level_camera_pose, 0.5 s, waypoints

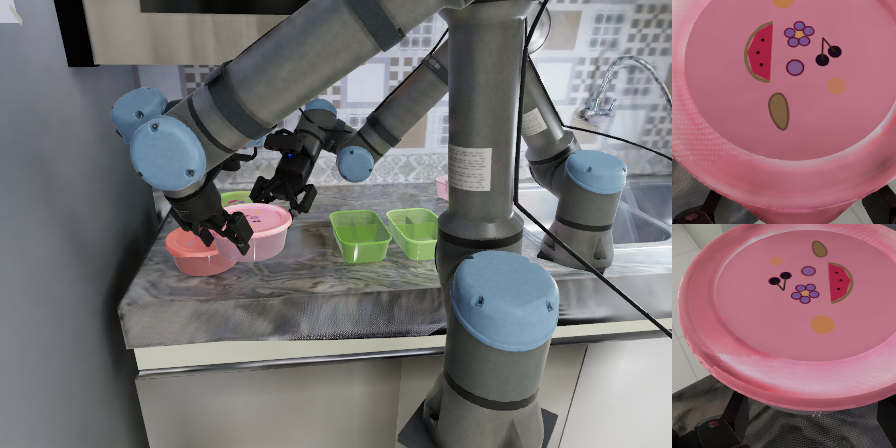R -138 384 875, -34 61 -72, -90 1 43, 75. L -198 377 747, 21 87 45, 91 0 -42, 75. Camera 492, 0 41 91, 100 0 0
R466596469466561428410501543075 L451594437521587545591500458075

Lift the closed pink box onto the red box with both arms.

R445593483468561428409501541074 L430592452521587545591499458075
